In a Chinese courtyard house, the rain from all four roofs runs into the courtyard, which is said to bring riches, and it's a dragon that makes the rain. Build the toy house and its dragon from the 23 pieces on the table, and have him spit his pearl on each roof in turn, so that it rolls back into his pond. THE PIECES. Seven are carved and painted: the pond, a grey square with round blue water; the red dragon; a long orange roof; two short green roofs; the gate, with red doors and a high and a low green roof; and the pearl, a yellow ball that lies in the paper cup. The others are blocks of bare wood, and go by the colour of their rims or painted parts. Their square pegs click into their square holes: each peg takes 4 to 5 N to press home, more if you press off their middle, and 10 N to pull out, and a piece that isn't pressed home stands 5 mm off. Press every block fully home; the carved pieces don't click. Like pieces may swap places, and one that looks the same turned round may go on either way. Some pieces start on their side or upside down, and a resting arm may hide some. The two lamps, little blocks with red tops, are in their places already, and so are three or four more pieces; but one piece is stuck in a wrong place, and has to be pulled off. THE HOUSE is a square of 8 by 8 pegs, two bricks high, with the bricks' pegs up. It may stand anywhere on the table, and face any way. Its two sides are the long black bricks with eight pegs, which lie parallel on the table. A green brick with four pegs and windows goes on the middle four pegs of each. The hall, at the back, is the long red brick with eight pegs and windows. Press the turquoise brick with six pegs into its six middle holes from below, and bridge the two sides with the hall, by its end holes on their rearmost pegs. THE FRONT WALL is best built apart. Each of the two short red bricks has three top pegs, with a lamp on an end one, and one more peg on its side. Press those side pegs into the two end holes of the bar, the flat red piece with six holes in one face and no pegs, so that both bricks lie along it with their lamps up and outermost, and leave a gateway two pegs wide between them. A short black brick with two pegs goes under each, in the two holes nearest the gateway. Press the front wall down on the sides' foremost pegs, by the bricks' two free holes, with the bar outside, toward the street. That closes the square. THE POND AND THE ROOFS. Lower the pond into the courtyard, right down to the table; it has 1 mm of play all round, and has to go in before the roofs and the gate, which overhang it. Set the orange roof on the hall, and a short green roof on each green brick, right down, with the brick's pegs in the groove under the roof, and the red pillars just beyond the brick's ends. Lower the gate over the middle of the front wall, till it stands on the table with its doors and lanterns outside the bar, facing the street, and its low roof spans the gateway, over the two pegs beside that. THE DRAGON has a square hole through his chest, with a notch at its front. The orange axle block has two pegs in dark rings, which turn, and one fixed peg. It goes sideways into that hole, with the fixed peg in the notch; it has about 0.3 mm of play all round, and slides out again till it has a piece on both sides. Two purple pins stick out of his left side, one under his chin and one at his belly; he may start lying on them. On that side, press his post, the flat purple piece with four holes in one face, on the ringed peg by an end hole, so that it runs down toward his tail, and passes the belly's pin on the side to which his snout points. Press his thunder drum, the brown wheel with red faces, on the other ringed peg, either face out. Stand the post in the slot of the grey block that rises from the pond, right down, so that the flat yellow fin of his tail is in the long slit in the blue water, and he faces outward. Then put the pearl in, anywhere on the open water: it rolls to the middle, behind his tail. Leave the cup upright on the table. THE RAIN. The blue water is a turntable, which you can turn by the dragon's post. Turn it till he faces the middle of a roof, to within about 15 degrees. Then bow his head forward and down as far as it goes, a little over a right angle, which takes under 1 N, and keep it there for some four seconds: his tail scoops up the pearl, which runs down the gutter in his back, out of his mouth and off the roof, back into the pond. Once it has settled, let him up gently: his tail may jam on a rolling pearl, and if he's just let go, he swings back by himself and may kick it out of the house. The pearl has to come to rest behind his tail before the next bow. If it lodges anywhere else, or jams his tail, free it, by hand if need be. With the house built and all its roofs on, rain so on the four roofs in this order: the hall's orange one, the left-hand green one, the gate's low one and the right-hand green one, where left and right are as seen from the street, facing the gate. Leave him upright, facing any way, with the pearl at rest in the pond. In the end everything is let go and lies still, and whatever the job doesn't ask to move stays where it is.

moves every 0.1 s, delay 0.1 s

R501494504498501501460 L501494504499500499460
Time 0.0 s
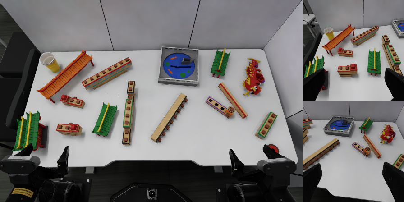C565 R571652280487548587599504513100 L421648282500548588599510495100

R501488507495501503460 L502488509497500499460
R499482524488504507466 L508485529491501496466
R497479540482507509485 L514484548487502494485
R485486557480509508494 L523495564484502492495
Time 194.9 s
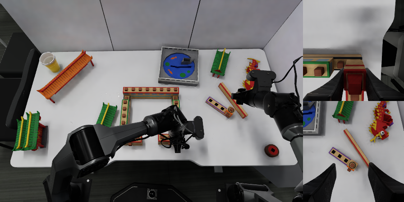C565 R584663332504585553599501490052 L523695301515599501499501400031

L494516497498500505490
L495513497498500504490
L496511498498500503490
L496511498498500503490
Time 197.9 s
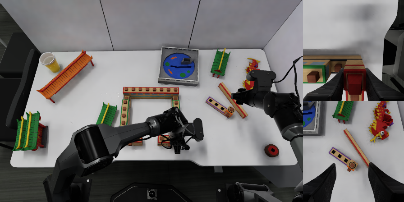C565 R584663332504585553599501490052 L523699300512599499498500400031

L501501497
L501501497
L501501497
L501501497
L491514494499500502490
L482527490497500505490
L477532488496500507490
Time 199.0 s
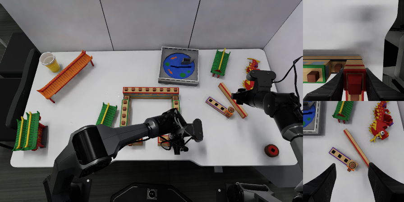C565 R584663332504585553599501490052 L523699300514599501499501400031

L477533487494501511490
L477533487494501511490
L477533488494501511490
L478533488495501510490
L478533488495501510490
R501501505496497498484 L489516493497500505521
R503501511492494497484 L499500499500500500521
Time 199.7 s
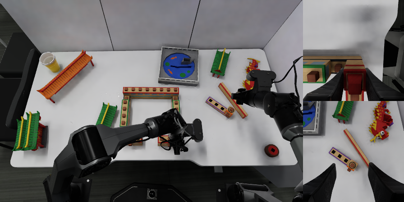C565 R584663333504585553600501490045 L523699300514599501499501400034

R508519524482484493492 L499501498500500501517
R512539533473476490500 L504490503
R513562534467470491500 L503478505502499497500
R513574530465467493500 L501468506502499497500
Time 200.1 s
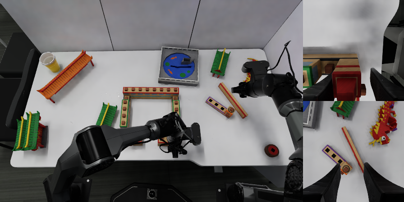C565 R588673343504595532599492513037 L521704298510600499498499400051

R510571519470471497500 L490457508501495498500
R507565511475476500500 L480449511501490499500
R504546504483484501500 L454451516501477502500
R502531501490490502500 L432456518500466505500
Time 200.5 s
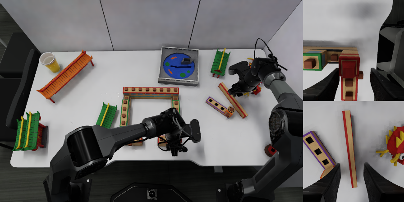C565 R592695350501600505591497542037 L516692298509600499507498400051

R500515498494495502500 L415464522501458506500
R499506498497498501500 L410469523502455505500
R498502498 L413471531505454499500
R498502498 L416471538509454494500
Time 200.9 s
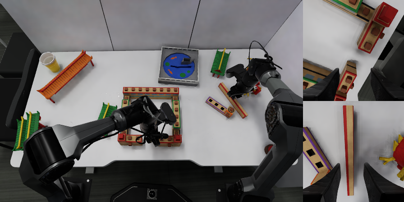C565 R592698350500600502589499545037 L488683305502600501553500415051

R498502498 L421469547515457488500
R498502498 L426467553520461484500
R498502498 L428464554526465483500
R498501498 L427462552529467484500
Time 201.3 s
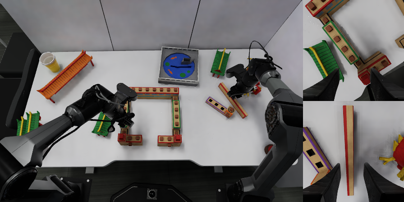C565 R592698350500600502589499545037 L462675319509598519585502448051

R498502498 L434465541527471487500
R498501499 L440468532525475490500
R499501499 L456477521519483494500
L469484514515488496500
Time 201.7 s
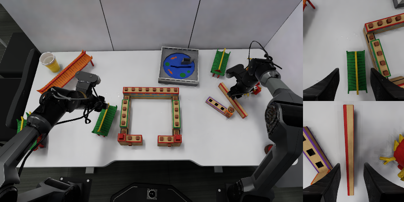C565 R592698350500600501589499545037 L442668330510589544597501476051

L484488508510494498500
R498501499 L492489506508497498500
R498501499 L496489505506499498500
L497489504506499499500
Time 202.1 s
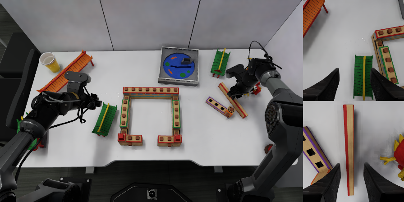C565 R592699350500600501589499545037 L439668331509587548598500480051

L497489504505499499500
L497489504505499499500
L497489504505499500500
L497489504505499500500
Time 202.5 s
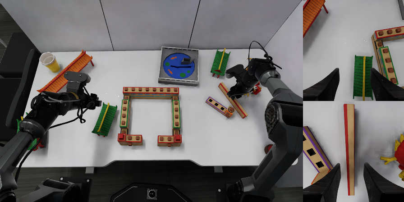C565 R592699349500600501589500545037 L439668331510587548598500481051

L497489504505499499500
L497489504505499499500
L497489504505500500500
L497489504505500500500
L497489504505500500500
L497489504505499500500
L497489503505500500500
L497489504505500500500
L497489504505499499500
L497489504505499500500
L497489504505500500500
L496489504505500500500
L496489504505499500500
L497489504505500500500
L497489504505500500500
L497489504505500500500
L497489503505499500500
R499507499 L497489504505499500500
R498515498 L497489504505500500500
R499523498 L496489504505499499500
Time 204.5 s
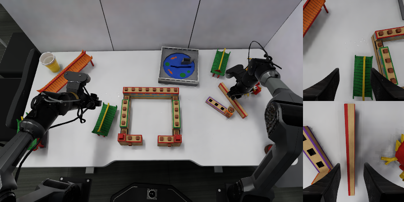C565 R592700349499600499589501545037 L439668331510587548598500481051

R499529499 L496489504505499500500
R499527501 L497489504505500500500
R500523501 L497489504505500500500
R500514501 L497489504505500500500
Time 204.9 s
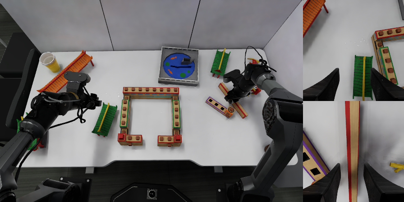C565 R591708348499600498589502545037 L439668331510587548598500481051

R500508501 L497489504505500500500
R500503501 L497489504505500500500
R500502501 L497489504505500500500
R500502501 L497489504505500500500
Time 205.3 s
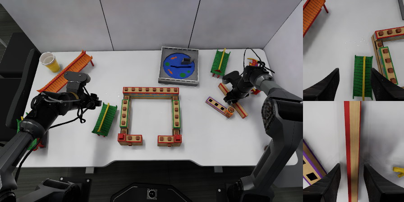C565 R591709348499600499589501545037 L439668331510587549598500481051

R500502500 L497489504505500500500
R500502500 L497490504505500500500
R500502501 L498493503504500500500
R500503500 L499496502
R500502500 L499498501
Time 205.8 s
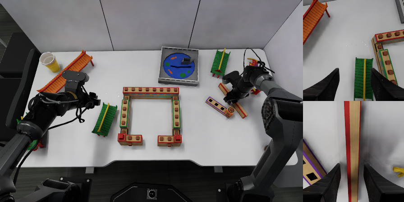C565 R591709348499600499589501545037 L438666332510585552598500481051

R500502501
R500503500
R500502500
R500502500
R500502500
R500502500
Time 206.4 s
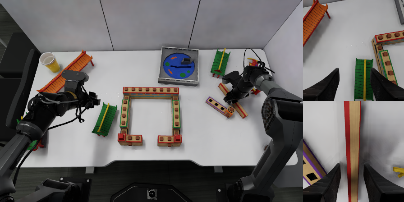C565 R591709348499600499589501546037 L438665333510585552598501481051

R500502500
hold
hold
hold
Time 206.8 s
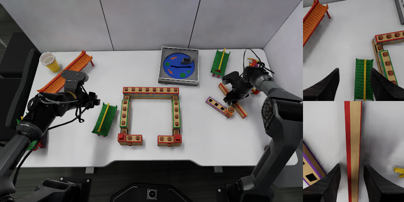C565 R591710348499600499589501546037 L438666332510585552598501481051

hold
hold
R500500500499500500463
R500500501499500500463
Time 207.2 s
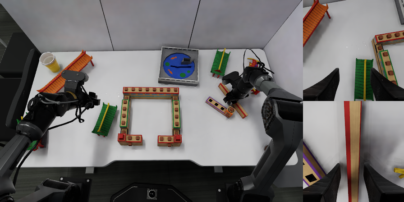C565 R591710348499600500589501545022 L438666332510585552598501481051

R500500501499500500478
R500500501499500500485
R500500501499500500485
R500500501500500500485
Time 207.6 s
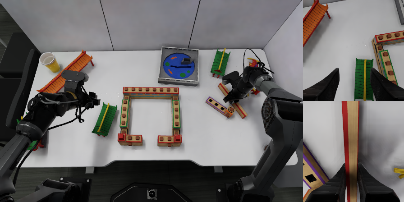C565 R591710349499600500589501545016 L438666332510585552598501481051

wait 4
R499490499
R499480500
R489456499500498499490
R479435499501496498490
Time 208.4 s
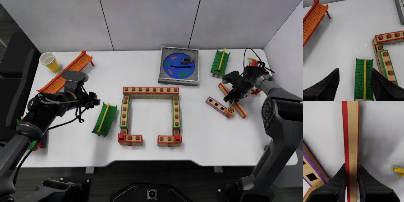C565 R591707348499600498589501545016 L438666332510585552598501481051

R460429491502491496490
R446433483502488494490
R435449471502486493490
R431461462502485492490
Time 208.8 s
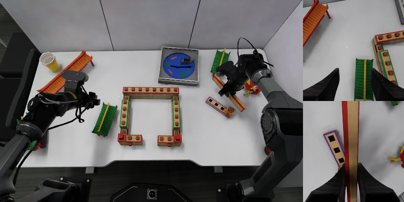C565 R571684344505600503581494558016 L438666332510585552598501481051

R431474453503483492490
R433480450504482492490
R434484448504480494490
R434487448504479496490
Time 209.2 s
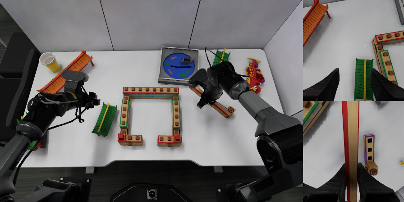C565 R546678328511599508565487574016 L438666332510585552598501481051

R435491446503478498490
R435494445501477500490
R436496444499477502490
R436498443496477503490
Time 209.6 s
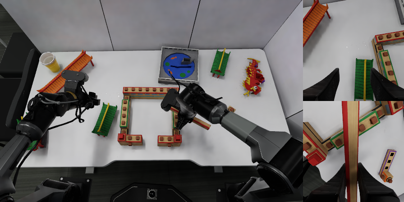C565 R525676313509599512545485588016 L438666332510585552598501481051

R437503440494477504490
R437507439492476504490
R442523443491476504490
R446536448491477503490
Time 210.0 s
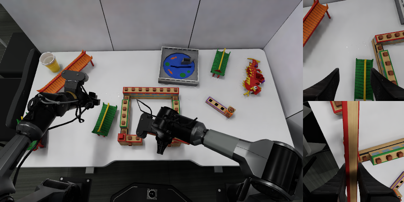C565 R505679293503600505521494598016 L438666332510585552598501481051

R460550468494482503490
R471559486496487503490
R485551502498493502490
R495540509499496501490
